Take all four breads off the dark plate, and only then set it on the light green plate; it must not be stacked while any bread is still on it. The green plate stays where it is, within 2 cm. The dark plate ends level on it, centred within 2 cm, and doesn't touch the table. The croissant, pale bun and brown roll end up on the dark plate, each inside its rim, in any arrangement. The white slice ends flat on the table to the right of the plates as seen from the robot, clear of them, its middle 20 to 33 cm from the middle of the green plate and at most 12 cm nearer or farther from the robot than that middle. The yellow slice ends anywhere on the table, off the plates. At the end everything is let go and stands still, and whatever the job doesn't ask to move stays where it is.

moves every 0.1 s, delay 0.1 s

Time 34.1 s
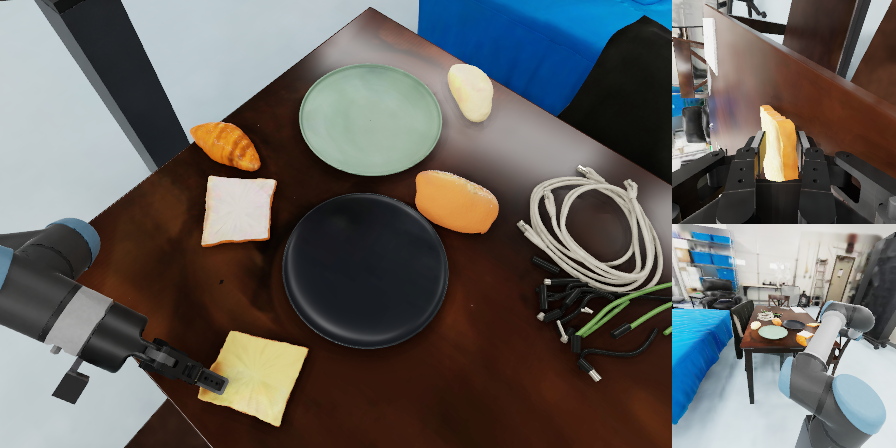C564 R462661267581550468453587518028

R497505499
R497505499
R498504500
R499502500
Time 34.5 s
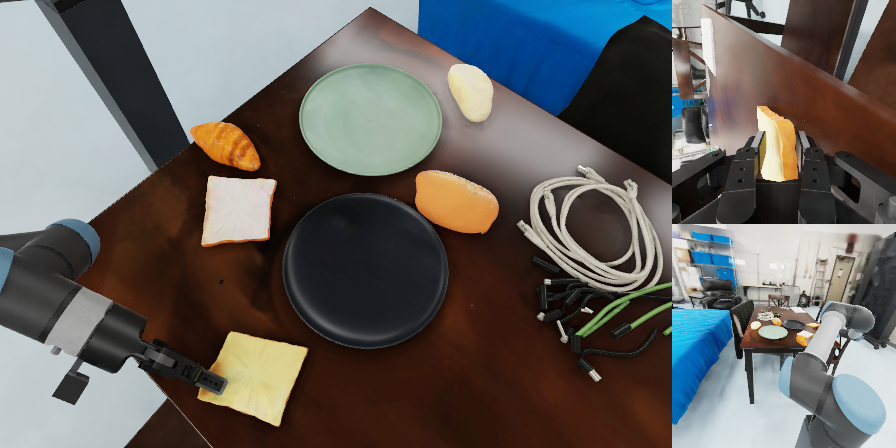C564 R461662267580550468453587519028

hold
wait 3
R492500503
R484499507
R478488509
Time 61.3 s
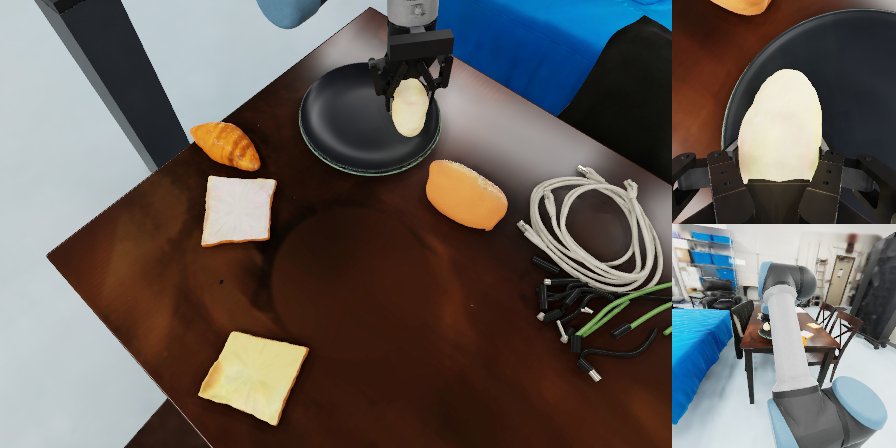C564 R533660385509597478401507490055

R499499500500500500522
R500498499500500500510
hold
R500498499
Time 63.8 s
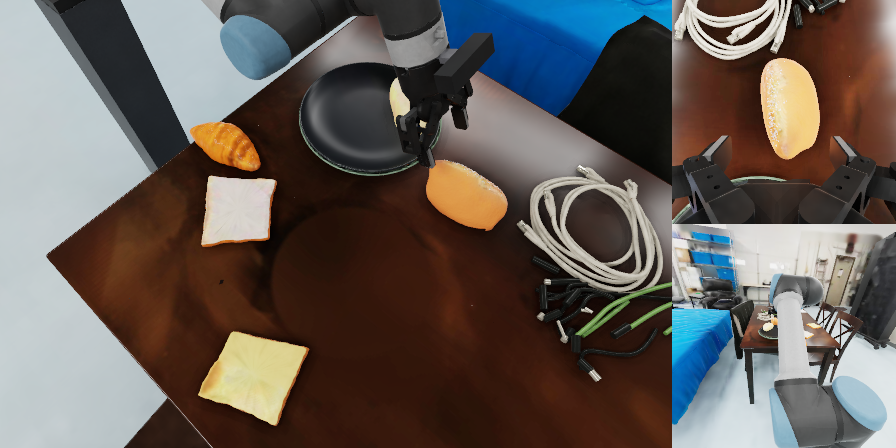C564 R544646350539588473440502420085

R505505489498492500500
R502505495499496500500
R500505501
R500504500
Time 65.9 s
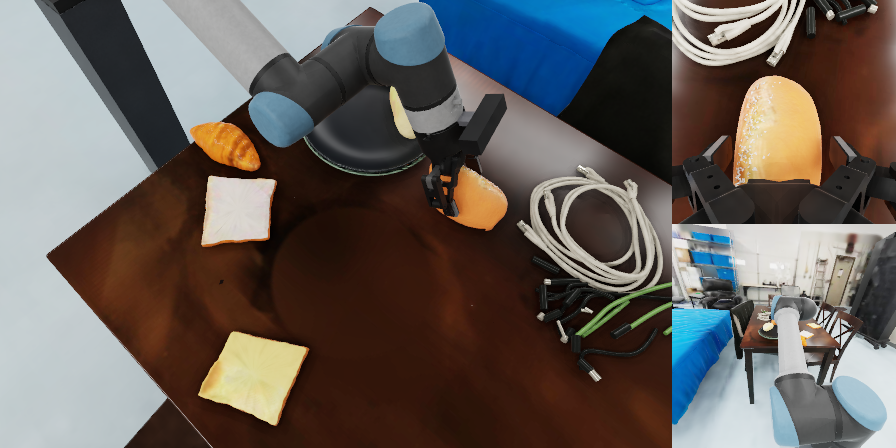C564 R554663340543586474449500414085

R502506500500501501460
R500501501500500500460
R500502501501500500460
R500501501501500500460
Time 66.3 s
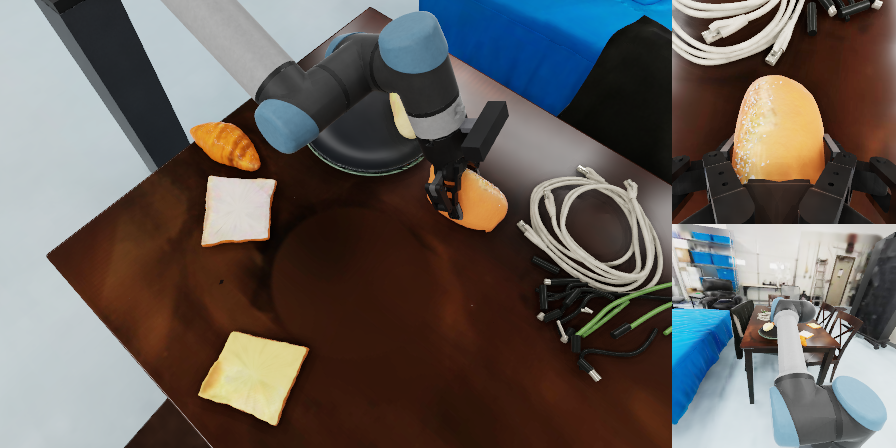C564 R555665340543587474449500414065

R500501500500500501460
R500501500500500500460
hold
hold
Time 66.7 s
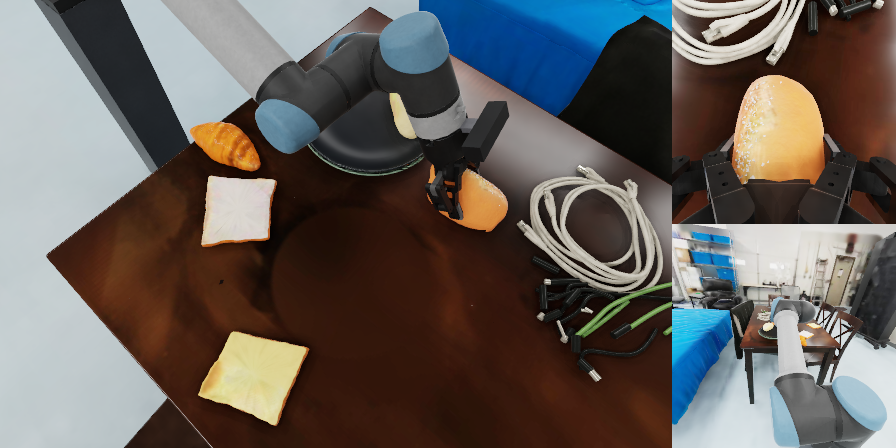C564 R555665340543587474448500414065

hold
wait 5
R497490501
R494480503
R483465510500499500490
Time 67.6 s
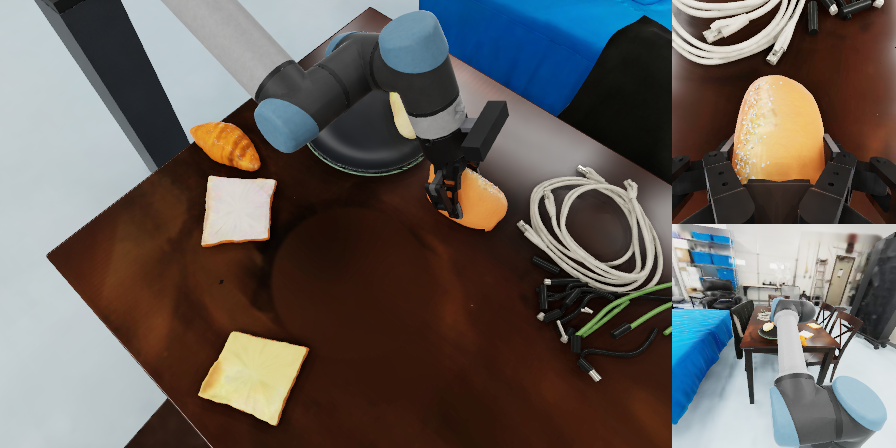C564 R554664340542587475448500414065

R473456516499498500490
R457464525499496499490
R447479531499494499490
R441490535499493499490
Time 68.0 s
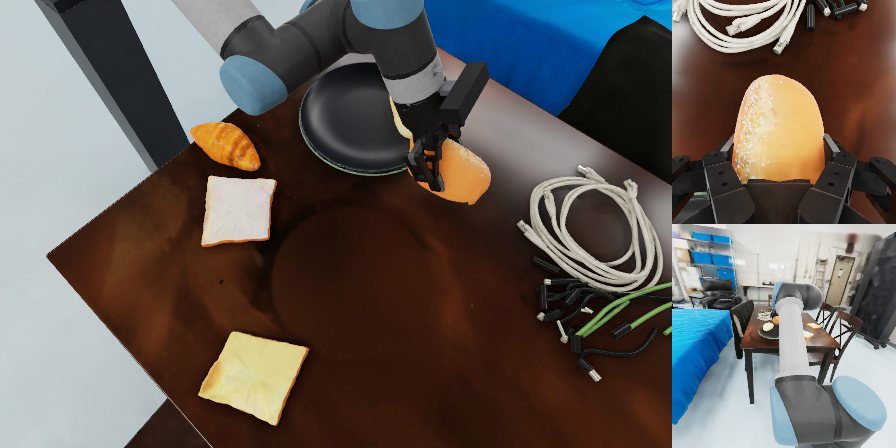C564 R543653348543587476451500413065

R441491534499493499490
R443493533499493499490
R444494532499493499490
R458503524499495499490
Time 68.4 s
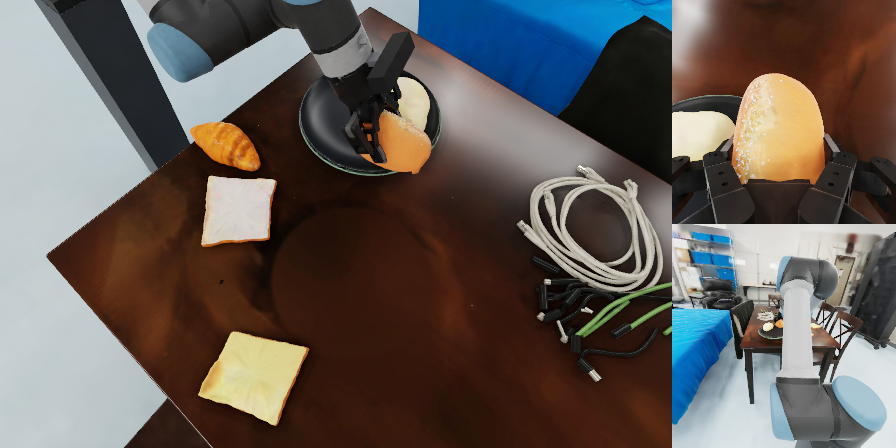C564 R521653361545587481459500409065

R471512516
R486517507
R492515504
R498506500499500499520
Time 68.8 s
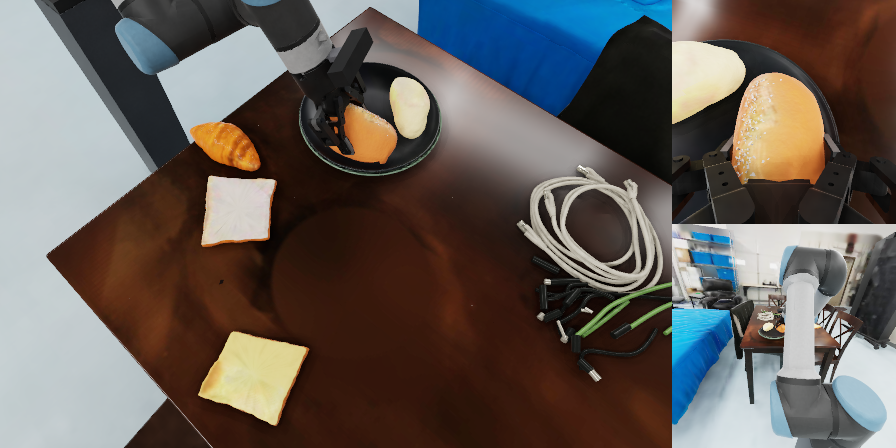C564 R510659367545587482462500407065

R500501499499500499520
R500498498500500499520
R500498498500500499515
R500498499
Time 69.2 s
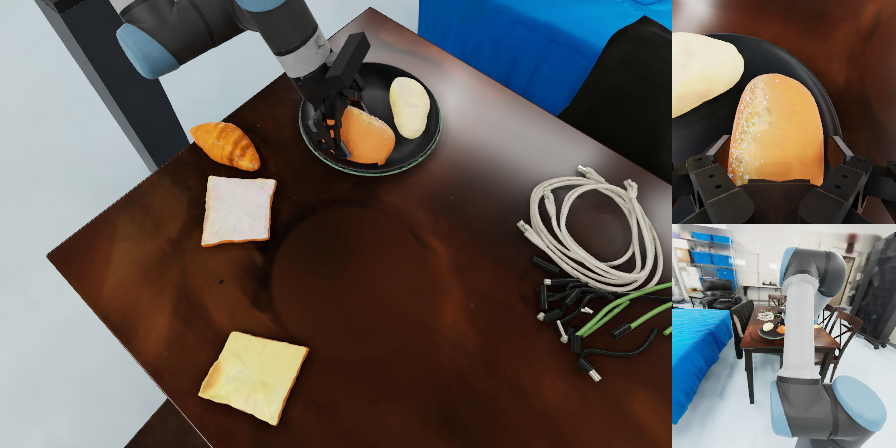C564 R510660367546587482462500407083

R501498499
hold
R500498499
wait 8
R494488502
R488477505
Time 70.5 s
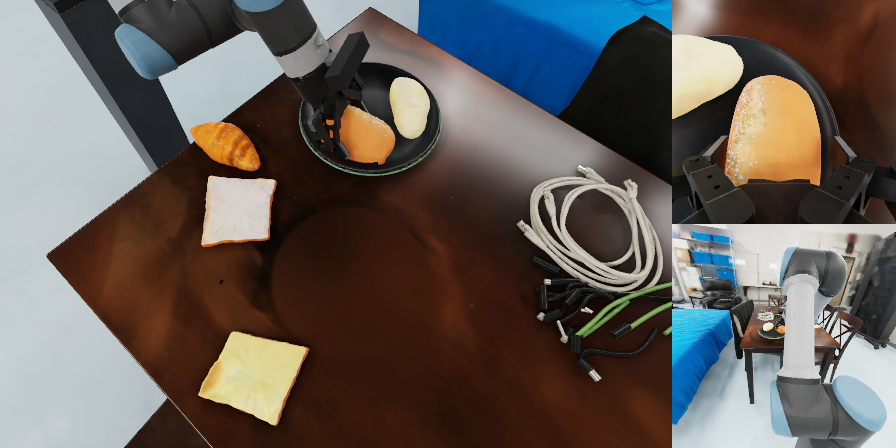C564 R509659367546587482462500407085

R472458507501501504500
R460448507503501506500
R444447503506503512500
R436456500508505515500
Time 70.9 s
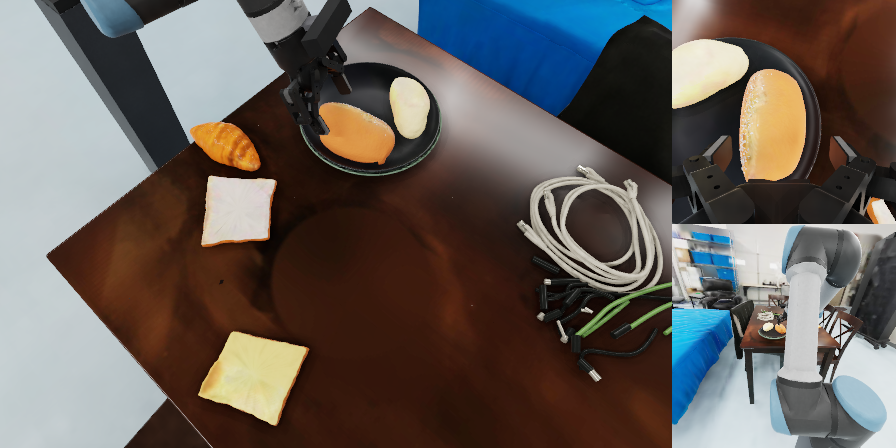C564 R499644369542589483461501408085

R426476498509506520500
R421491497510506521500
R423513497510506521500
R427526497509506519500
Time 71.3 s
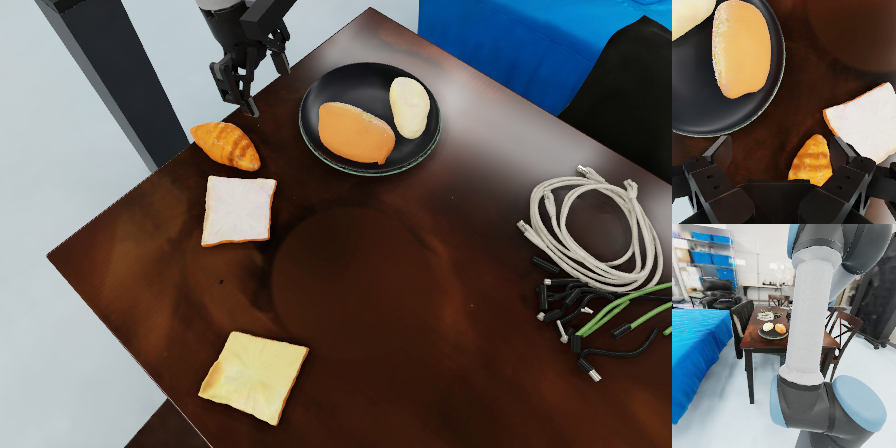C564 R472636369518598492454501411085

R446529498507504514500
R461525499505503510500
R482515500503501505500
R492509501501501503500
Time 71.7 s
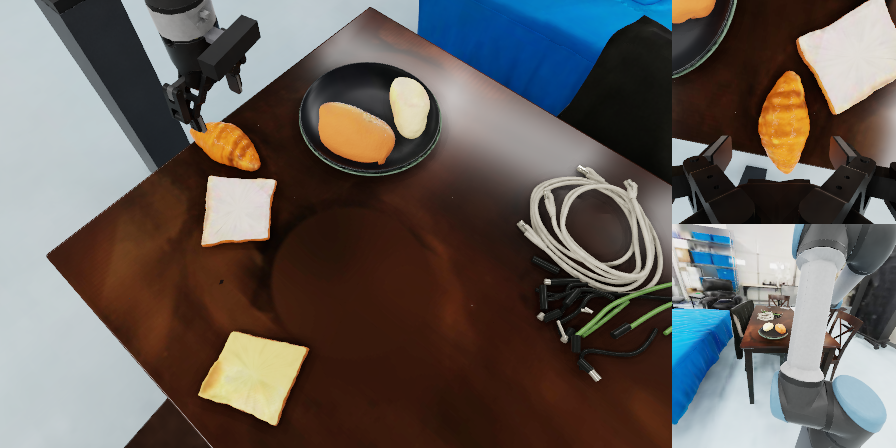C564 R453644367501600499450500414085

R499503501
R499503501
R499503501
R499503501
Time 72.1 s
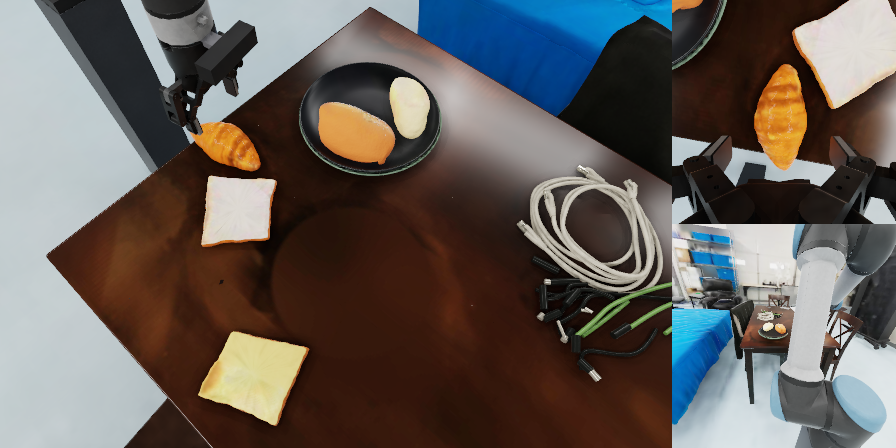C564 R452645367500600499449500414085

R500502501
hold
hold
hold
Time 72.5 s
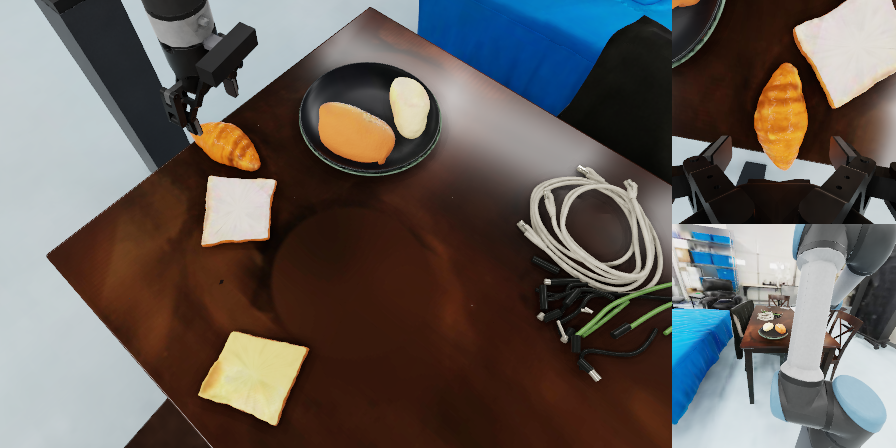C564 R452646368500600500449500414085

hold
R500510501
R500520501
R500532500500499500500
R500537500
R500535500
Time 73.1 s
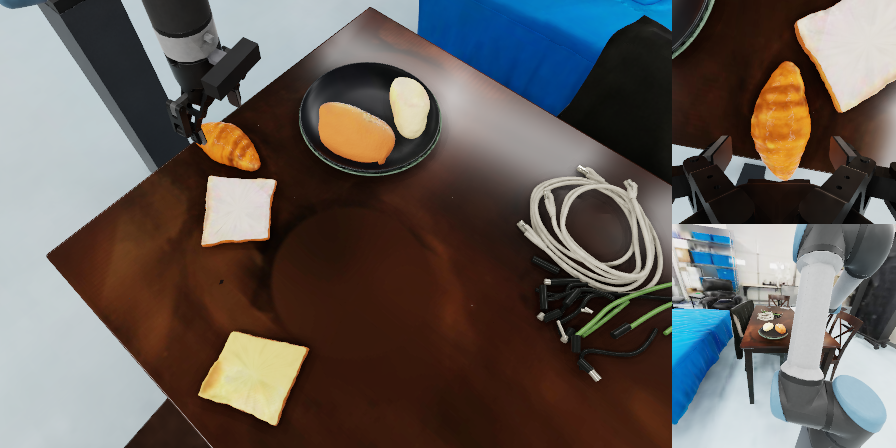C564 R452653368499600500450500414085

R500530501
R500524500
R500522501
R500512500500500500460
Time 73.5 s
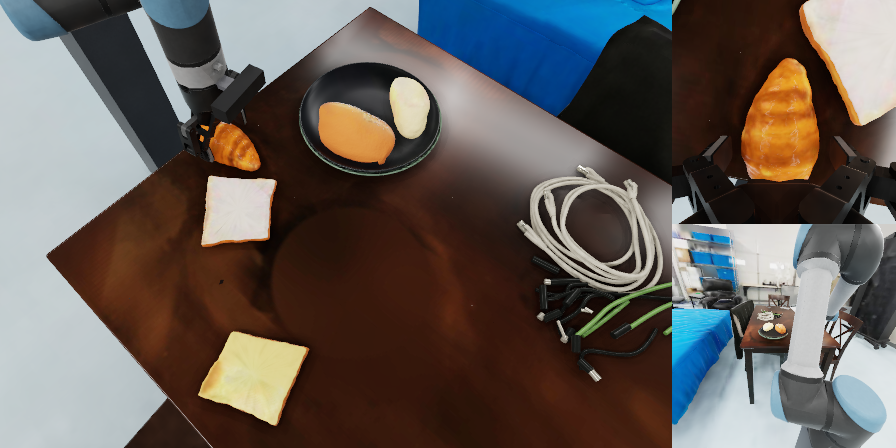C564 R452664368499600500450500413085

R500505500500500500460
R500500500500500500460
R500500500500500500460
R500500500500500500460
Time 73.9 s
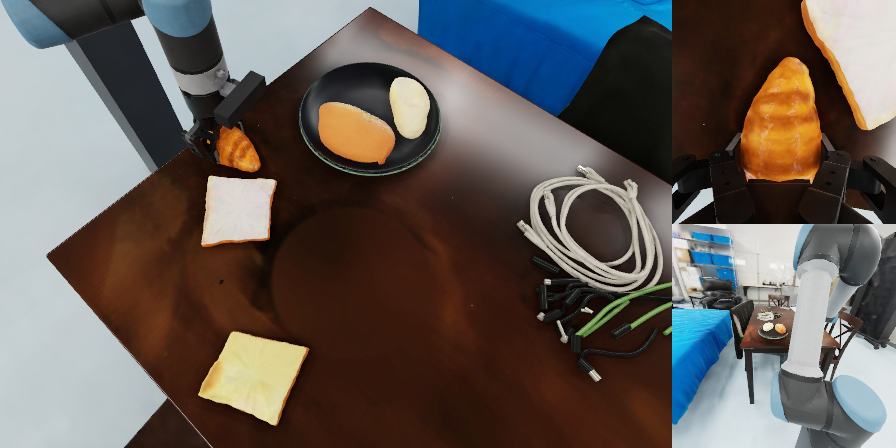C564 R452666368499600500450500413059

R500500500500500500460
R500500500500500500460
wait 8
R504489502
R507477504
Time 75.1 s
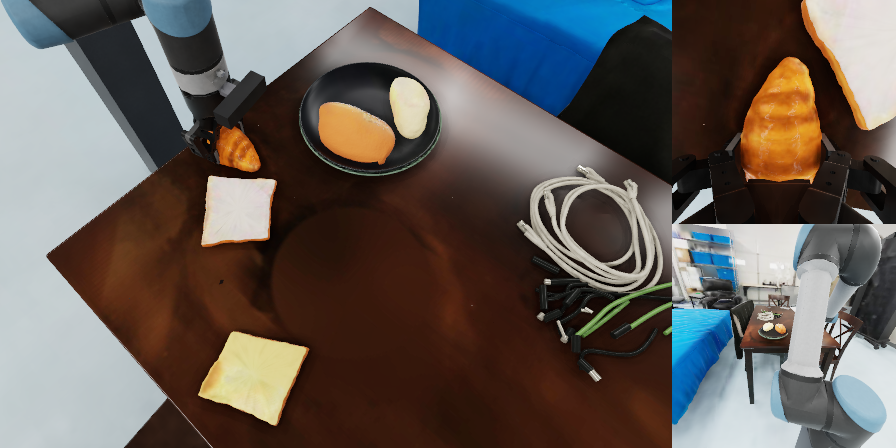C564 R452666368499600500450500413059

R517456509500497499490
R525443513500495499490
R540442520500484499490
R549451526500474500490
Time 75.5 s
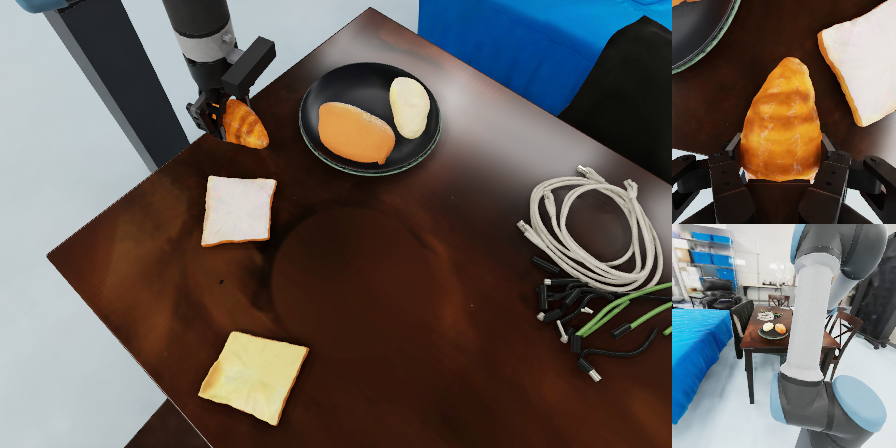C564 R459651372500600501454500411059

R554470529499465500490
R553483529499462499490
R552494528500461499490
R551497528500461500490
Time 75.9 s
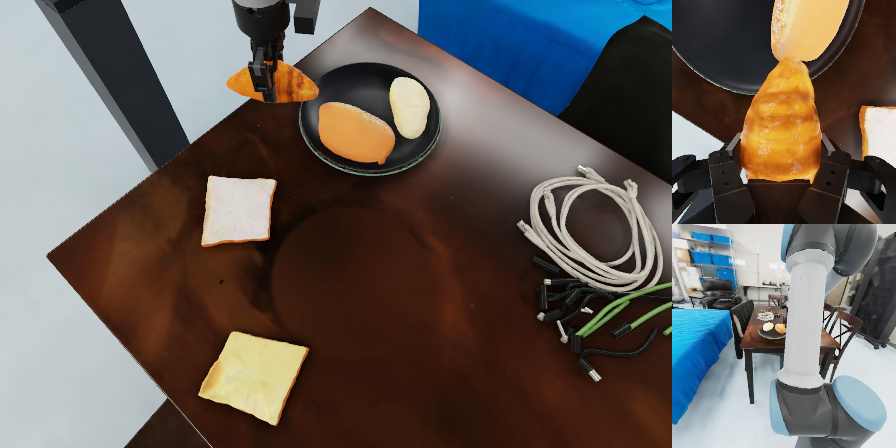C564 R478641382500600500495500400059

R551505528500463500490
R550512528500464500490
R543525524500471500490
R537532520500478500490
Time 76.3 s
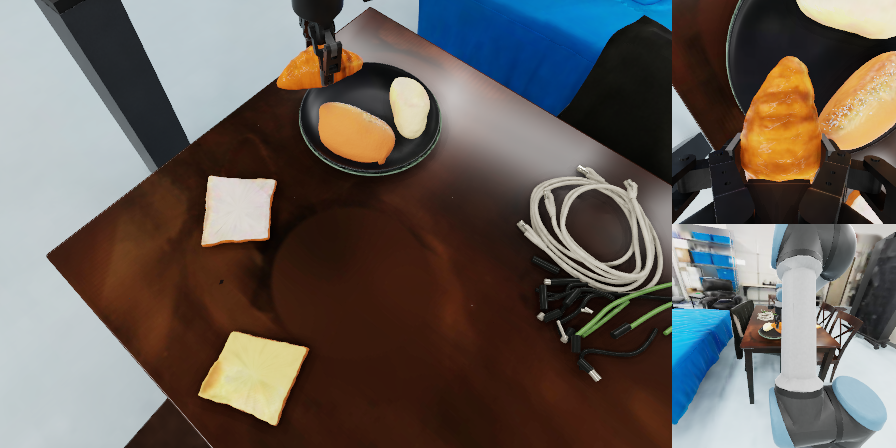C564 R496644392500600500541500409059

R526538514500488500490
R520538510500494500490
R512532506
R509525505
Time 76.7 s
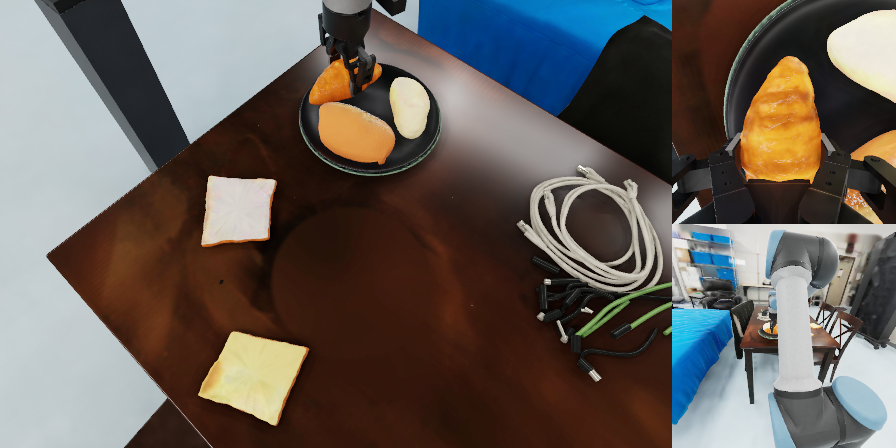C564 R505657397499600500555500416059

R504512502500499500526
R502505501500499500526
R501500500500500500526
R501499500500500499521
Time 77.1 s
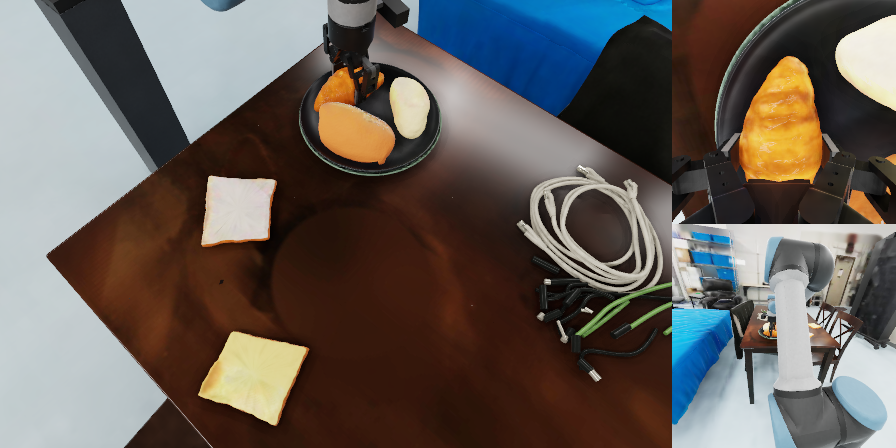C564 R506662398499600500555500417070

R501499500500500499509
hold
hold
hold
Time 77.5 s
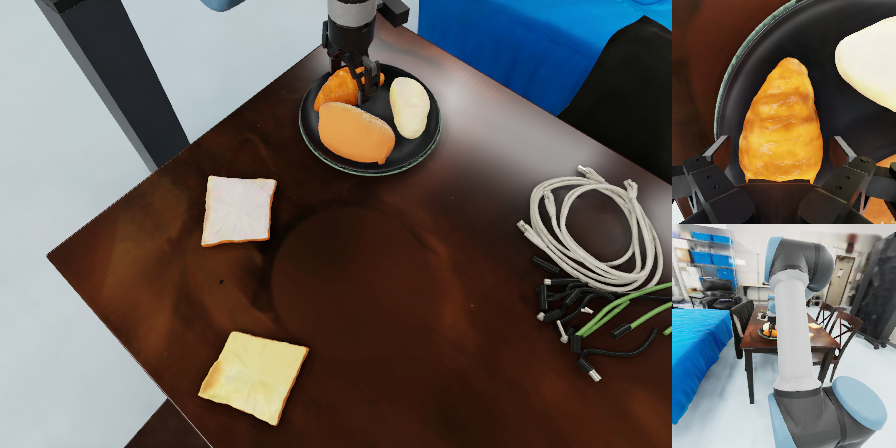C564 R507662398500600500555500417085

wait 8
R500489500
R500478500
R495456502
R491443504
R482436509
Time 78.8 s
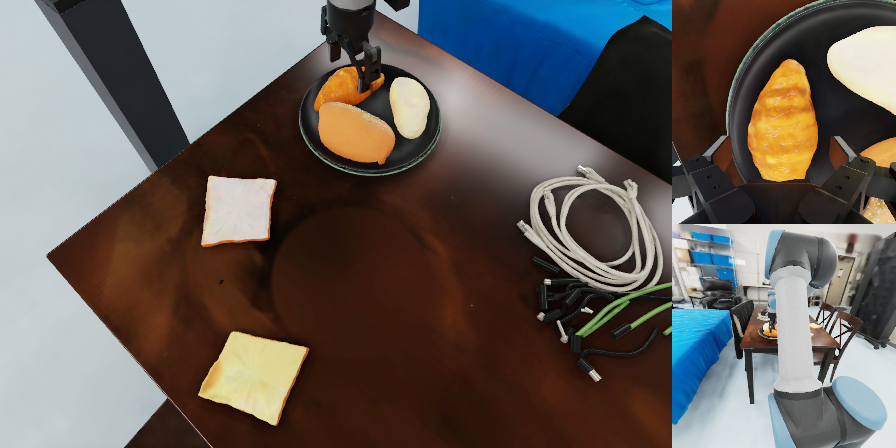C564 R506652399500600500555500417085

R477440513
R477455512
R483468509
R491486504
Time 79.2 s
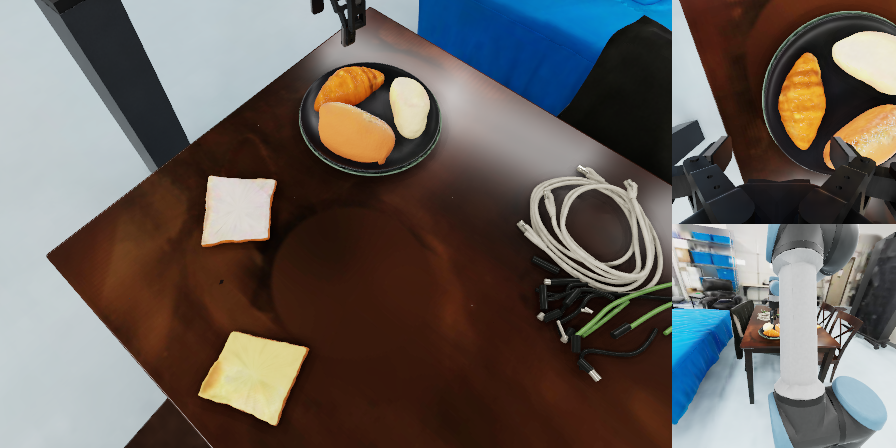C564 R498632403500600500555500417085

R496494503
hold
hold
hold
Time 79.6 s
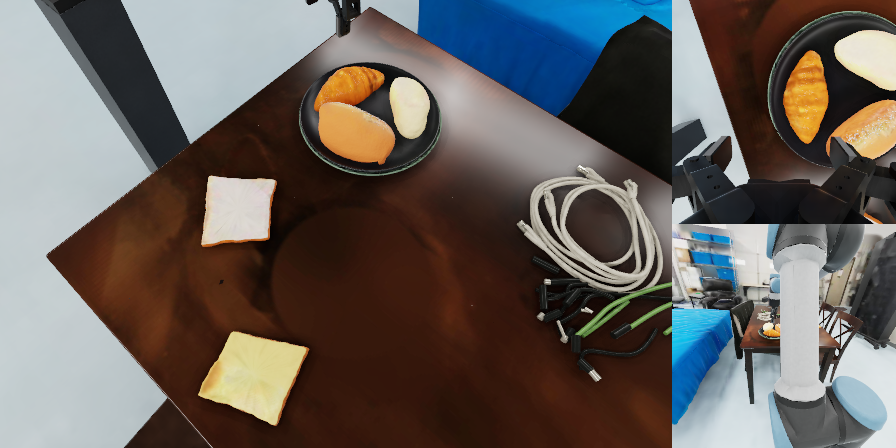C564 R497629403500600500555500417085

hold
hold
hold
hold
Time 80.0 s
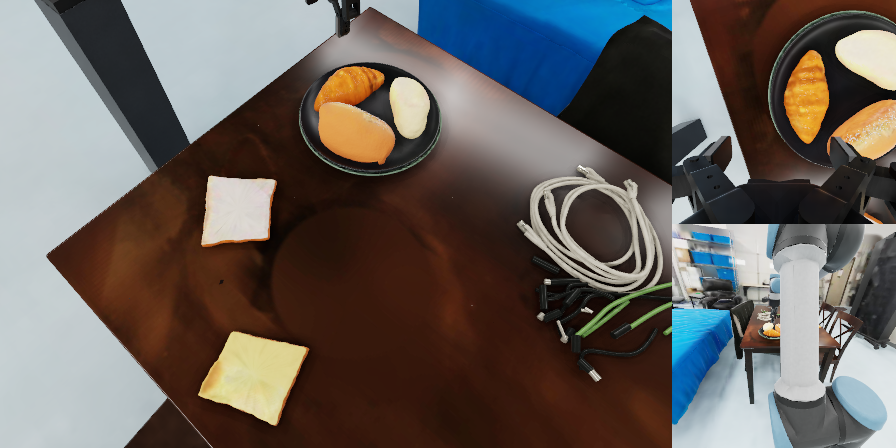C564 R497629403500600500555500417085

hold
hold
hold
hold
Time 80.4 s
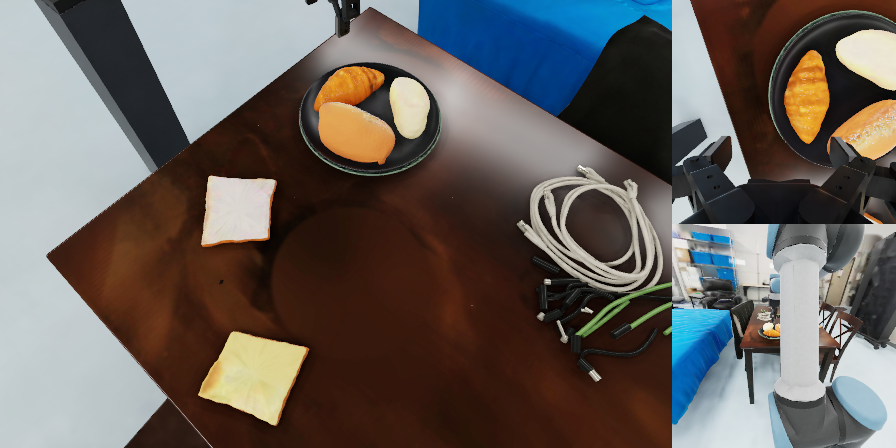C564 R497629403500600500555500417085

hold
hold
hold
hold
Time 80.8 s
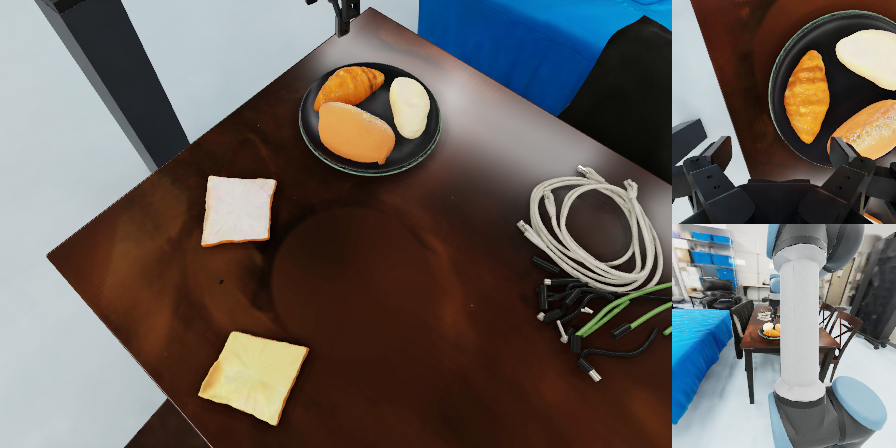C564 R497629403500600500555500417085

done
